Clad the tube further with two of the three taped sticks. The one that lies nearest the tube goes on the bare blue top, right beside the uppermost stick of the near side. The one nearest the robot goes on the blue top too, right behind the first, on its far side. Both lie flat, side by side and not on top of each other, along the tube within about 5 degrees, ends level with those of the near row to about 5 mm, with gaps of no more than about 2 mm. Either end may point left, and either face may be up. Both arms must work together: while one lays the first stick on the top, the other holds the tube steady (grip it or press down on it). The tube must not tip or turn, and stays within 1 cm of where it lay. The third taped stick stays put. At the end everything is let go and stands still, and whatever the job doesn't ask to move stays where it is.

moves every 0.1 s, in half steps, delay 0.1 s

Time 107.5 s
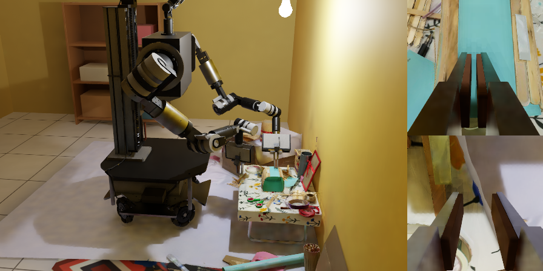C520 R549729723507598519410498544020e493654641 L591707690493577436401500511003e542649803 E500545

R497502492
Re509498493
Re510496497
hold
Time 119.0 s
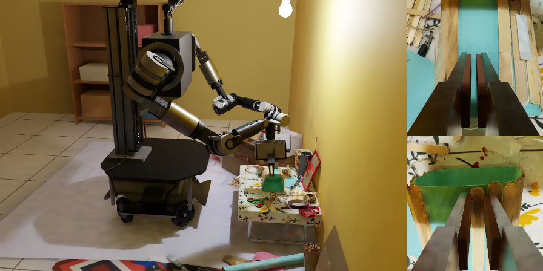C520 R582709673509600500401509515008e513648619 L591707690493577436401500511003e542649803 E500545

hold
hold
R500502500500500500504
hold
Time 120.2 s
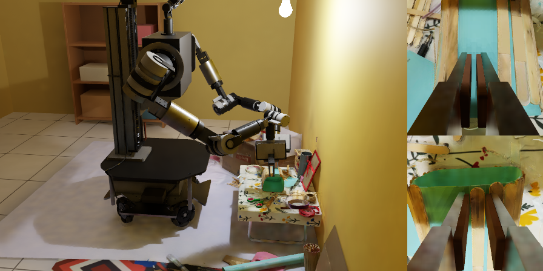C520 R582709673509600500402509515011e513648619 L591707690493577436401500511003e542649803 E500545

hold
hold
R496500501500496500500
R492500501500492500500
R494502501500494500500
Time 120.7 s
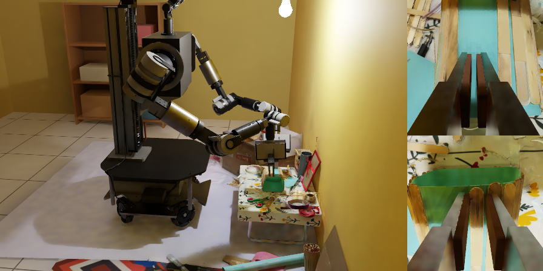C520 R581709673509600500401509512011e512648619 L591707690493577436401500511003e542649803 E500545

R496502501500496500500
hold
hold
hold
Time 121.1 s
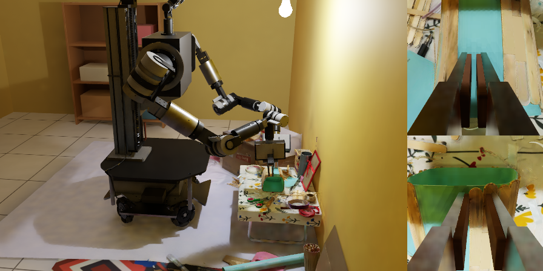C520 R581709673509600500401509510011e512649618 L591707690493577436401500511003e542649803 E500545

hold
R500498500 L500496500
R500494500 L500492500
R500478500 L500478500
R502464498 L502464502
R499448490 L503448510
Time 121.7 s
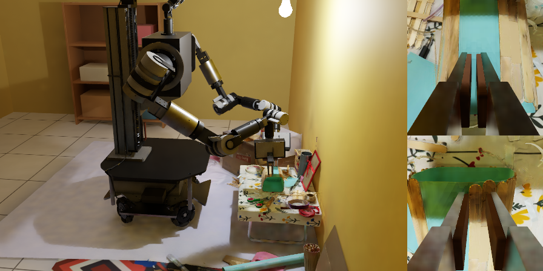C520 R581706673509600500401509510011e513648618 L590704690492577436401499511003e543649804 E500545

R494436483 L504436518
R490444473 L506442528
R487452465 L507452535
R488472471 L506470528
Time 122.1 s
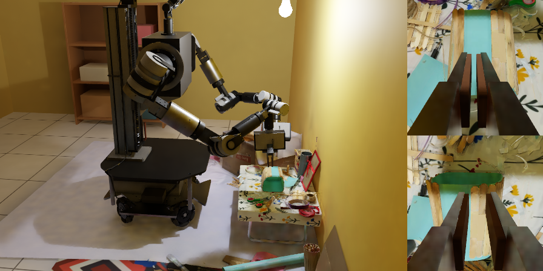C520 R578694668509600500401509510011e514648614 L591692695492577436401499511003e545647809 E500545

R493486481 L505484520
R497494492 L503494508
hold
hold
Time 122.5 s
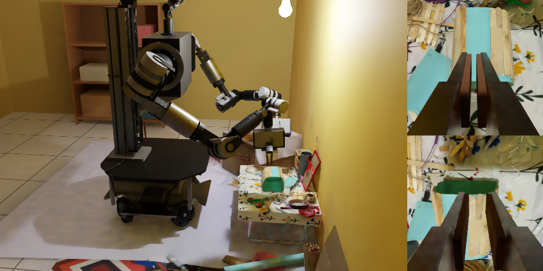C520 R577691665509600500401509510011e514648611 L592689699493577436401500511003e546646812 E500545

hold
hold
hold
hold
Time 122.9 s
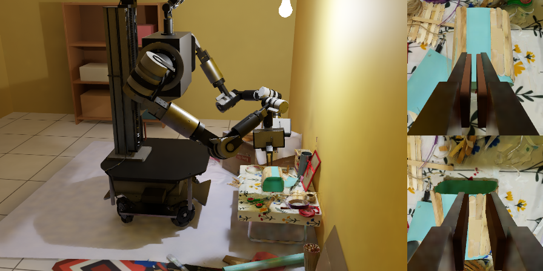C520 R577691665509600500401509510011e514648611 L592689699493577436401500511003e546646812 E500545

hold
hold
hold
hold
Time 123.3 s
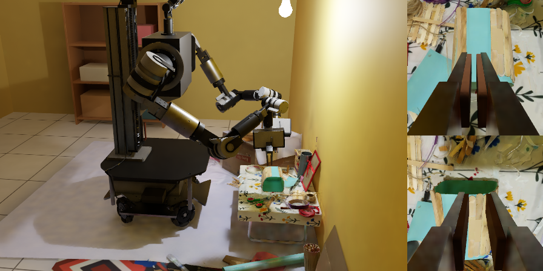C520 R577691665509600500401509510011e514648611 L592689699493577436401500511003e546646812 E500545

hold
hold
hold
